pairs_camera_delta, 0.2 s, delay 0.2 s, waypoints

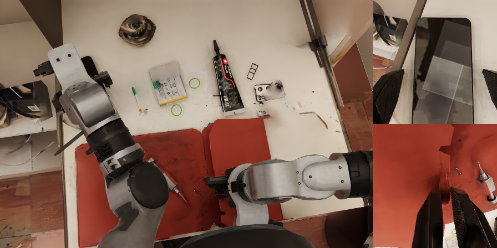R 64 118 628, -32 25 92, -94 1 -33, 9. L -207 -79 711, -27 -26 93, 90 -42 14, 81. Camera 688, 0 -31 -95

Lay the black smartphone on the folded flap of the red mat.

R: position x=+0 y=+1 z=+0 rotation rx=+0.0 ry=+0.3 rz=-0.1 grip=-9 | L: position x=+2 y=+5 z=+12 rotation rx=+0.1 ry=+0.4 rz=+0.6 grip=+1
